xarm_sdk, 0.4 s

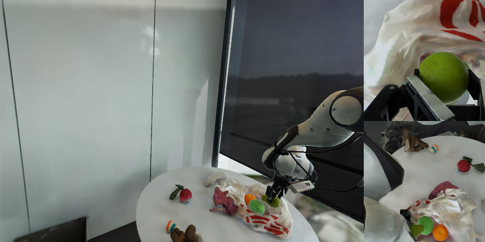R 520 -213 128, 16 2 -99, -5 100 1, 63. Camera 2 529 639, 94 -32 -14, -32 -95 7
arm.set_servo_cartesian([519.9, -213.4, 127.7, 179.3, 9.3, -177.3])
arm.set_gripper_position(604)

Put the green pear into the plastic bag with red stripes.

arm.set_servo_cartesian([525.9, -215.5, 109.1, 179.5, 9.7, -177.1])
arm.set_gripper_position(224)
